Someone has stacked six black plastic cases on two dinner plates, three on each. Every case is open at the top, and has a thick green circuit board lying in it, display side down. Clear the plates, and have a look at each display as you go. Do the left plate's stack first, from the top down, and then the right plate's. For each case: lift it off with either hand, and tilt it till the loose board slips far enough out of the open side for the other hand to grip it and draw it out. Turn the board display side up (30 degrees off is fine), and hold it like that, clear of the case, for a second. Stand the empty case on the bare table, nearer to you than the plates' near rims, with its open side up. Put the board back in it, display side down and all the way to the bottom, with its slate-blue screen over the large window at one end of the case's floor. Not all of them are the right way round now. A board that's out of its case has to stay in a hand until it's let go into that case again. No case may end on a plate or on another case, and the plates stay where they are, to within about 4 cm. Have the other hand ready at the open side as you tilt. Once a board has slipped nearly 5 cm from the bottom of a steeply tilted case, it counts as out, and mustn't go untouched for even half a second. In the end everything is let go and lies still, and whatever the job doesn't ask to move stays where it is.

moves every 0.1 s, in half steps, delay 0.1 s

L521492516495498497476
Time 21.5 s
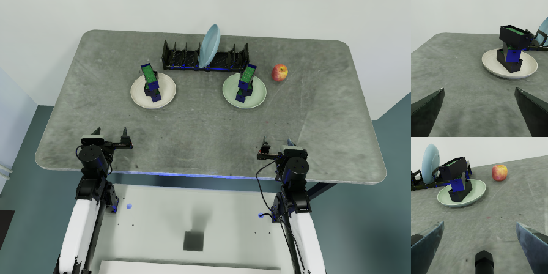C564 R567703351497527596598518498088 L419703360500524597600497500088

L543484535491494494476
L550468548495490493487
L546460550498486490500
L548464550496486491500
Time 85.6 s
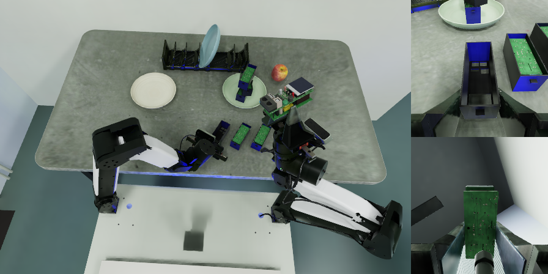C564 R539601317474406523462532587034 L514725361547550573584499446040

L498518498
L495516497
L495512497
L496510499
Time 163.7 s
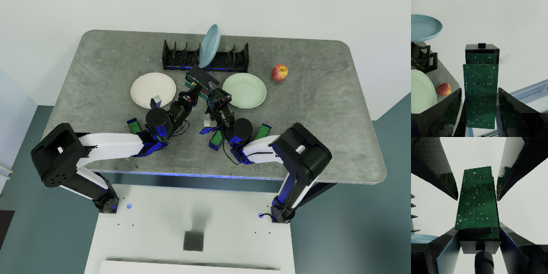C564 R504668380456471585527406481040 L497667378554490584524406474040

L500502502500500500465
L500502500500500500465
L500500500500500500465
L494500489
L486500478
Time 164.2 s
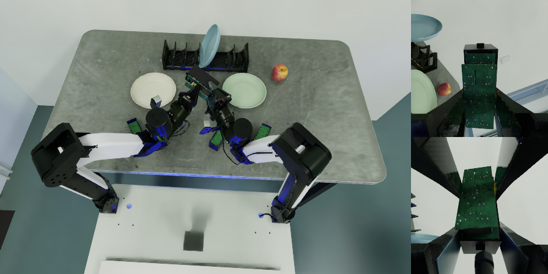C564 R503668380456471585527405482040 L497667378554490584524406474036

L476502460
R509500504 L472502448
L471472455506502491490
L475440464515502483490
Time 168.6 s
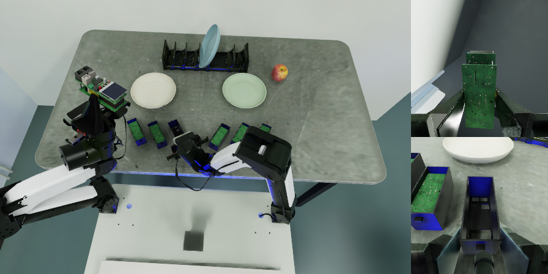C564 R478726362460551576589499546040 L452602324527406522454468417036

R506508497
R504506499
R502504500
hold
hold
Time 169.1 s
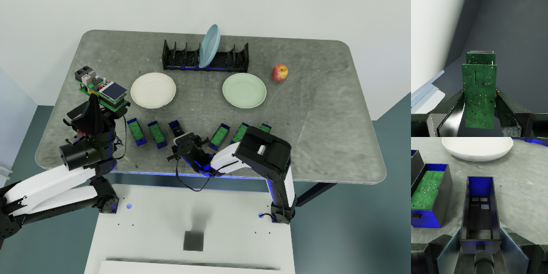C564 R479727362461552576589498546040 L452602324527406522454468417036

R500500500500500500525 L513524516492498512490
R500500500498500500525 L524548532484498523490
R500500500498500500521 L534564542477498531490
L539568544476500533490
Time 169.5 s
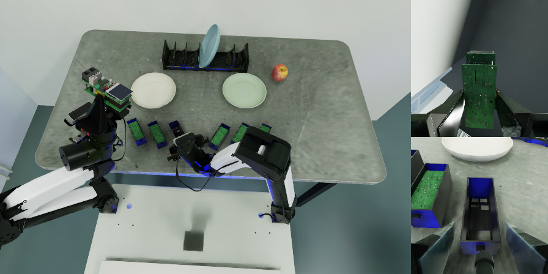C564 R479727362461552576589498546062 L454607327535410527459459418036

R504472489 L536568542476500533490
R508446480 L534568540476500533490
R512428479 L532568541475500531490
R519434482 L532570539475498531490
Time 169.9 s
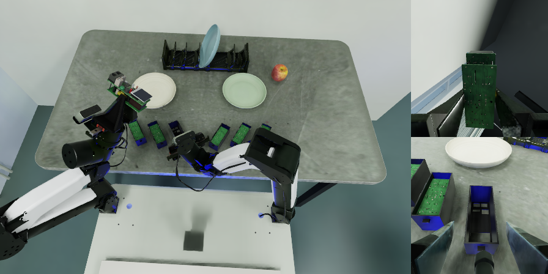C564 R479720360460551576588499547063 L460619335552425540470440426036

R532440486495500495500 L530570539475498531490
R541442488495498495500 L527568538476498533490
R546446487495498497500 L527568536474498533490
R552450486495496497500 L527566534473498531490
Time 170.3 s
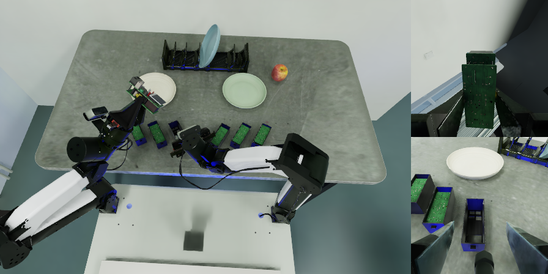C564 R485706358460552576588499547063 L466633342566446552486423438036

R556458485495496495500 L525564534475498531490
R558458485497496496500 L523564534476498533490
R560462483497496496500 L522562532476498533490
R562462482497496496500 L520560531476496533490
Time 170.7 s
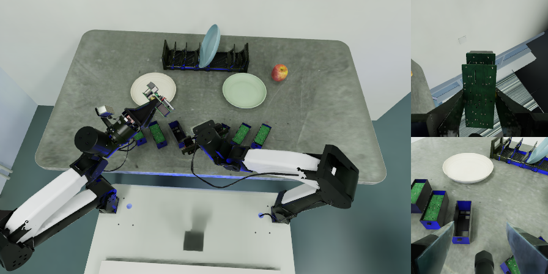C564 R495697355460553575588499548063 L471647349575473560504411455036

R562464482497496496500 L518560529476496533490
R564466482497496496500 L518558529477496531490
R564470482498494498500 L516556530477496531490
R566470484498494498500 L516554530477496531490
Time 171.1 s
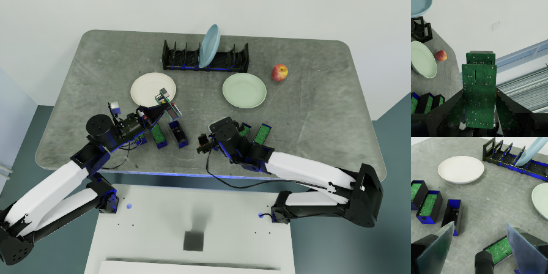C564 R507688353459553574587500549063 L475660353578502562524407473036

R566470482498494498500 L513552528475496531490
R564470482498494498500 L513552526475496531490
R556476485498494498500 L511552524475496531490
R548478487500494498500 L511552526475496531490
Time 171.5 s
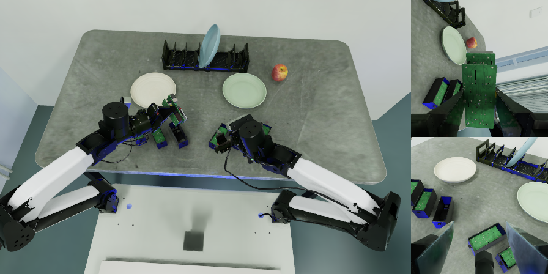C564 R520683351458554573587500550063 L478672357575531559543410492036

R537480491502494500500 L511550524477496529490
R531482492502494500500 L510550522477496529490
R524486496502494502500 L508548521475496529490
R520490498502494502500 L508548521475498529490
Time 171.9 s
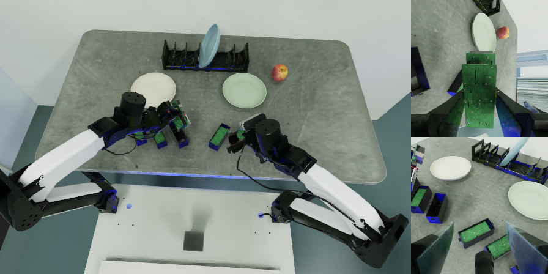C564 R528680350458554573586499551063 L480684360566556550560421511036

R514492499502494502500 L506548521473498528490
R512496498502494502500 L506550519473496528490
R509498496500494502500 L503550516473496529490
R507498497 L503550516473496529490
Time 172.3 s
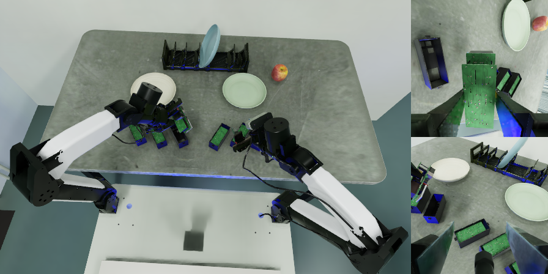C564 R531679350456552573586499552063 L481694362553577536573437526036

R506496497 L503552514471496528490
R504496497502496500500 L502550512471496528490
R501496496 L500532508483496517490
R499496496 L497528507485496517490
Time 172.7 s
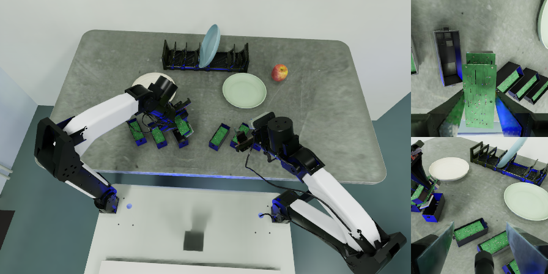C564 R532679350456552573585499552063 L482703363539590519582457538036

R499498496 L498528509483498517490
R497498496 L498534509483498517490
R497498496 L497524507490498512490
L497518507492498510490
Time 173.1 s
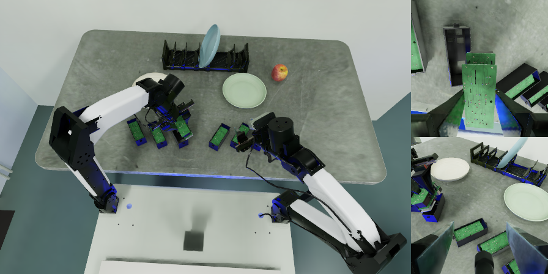C564 R532679350456552573585499553063 L482707363530595508585470544036

L500516508492498510490
L497520507490498512490
L497522505490498512490
L497522505490498512490
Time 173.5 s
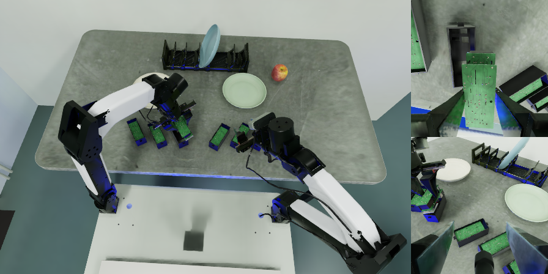C564 R532679350455552573584499554063 L482710363525597502586477546036

L497520505492498510490
L497514505497498507490
L497508505
L499506506
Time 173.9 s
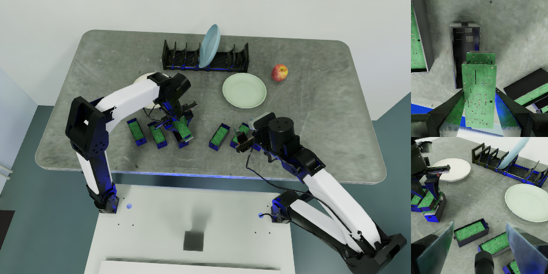C564 R532679350455552573584499554063 L482712363521598497586483548036

L499506506
L499506506
L499506504
L499504504
L499504504
hold
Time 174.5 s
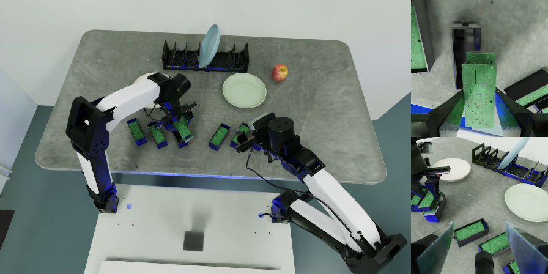C564 R532679350455552573584499554063 L482712363520598497586484548036

hold
hold
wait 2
L485508505500502500490
L469516510
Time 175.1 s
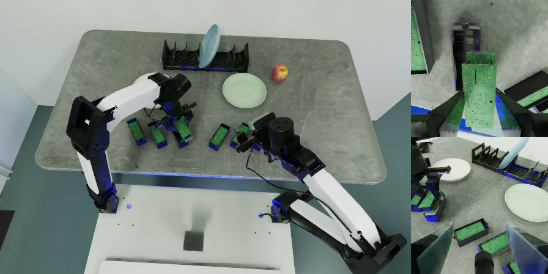C564 R532679350455552573584499554063 L481713364520598498586484548036

L471520507
L485514505
L497512505
L497510505
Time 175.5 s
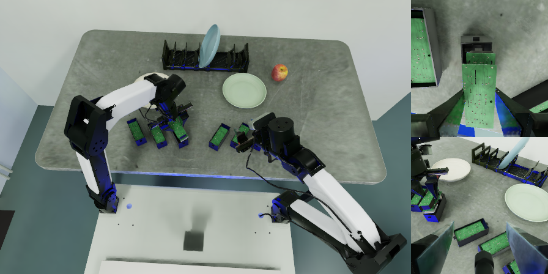C564 R532679350455552573584499554063 L477716366519598498586484548036

L495508507
L493506507
L493504507502504502490
L495504505507504505490
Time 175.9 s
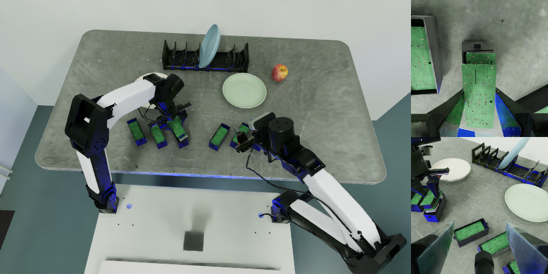C564 R532679350455552573584499554063 L476717367519598498586484548036

L494506501513502506490
L493508497516502509490
L493504495511500506490
L491502494503500506490
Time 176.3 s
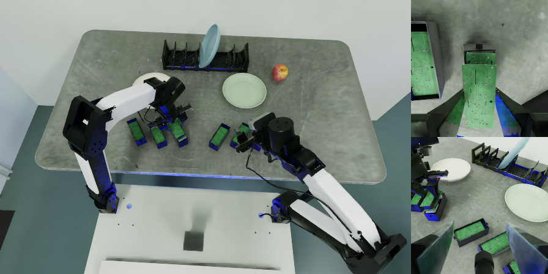C564 R532679350455552573584499554063 L475719367515599504588485545036

L489502494496498511490
L491504494493498516490
L495510495488500525490
L495512495485500529490
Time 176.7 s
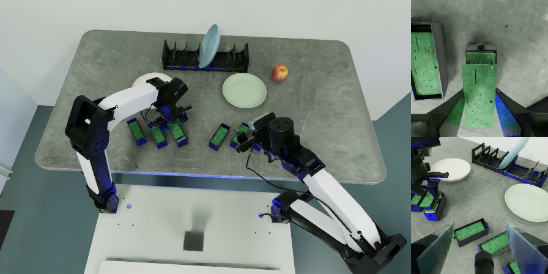C564 R532679350455552573584499554063 L474719367509600503589491545036

L495514495487500527490
L493514493488498523490
L493510495493498516490
L493506495496498509490
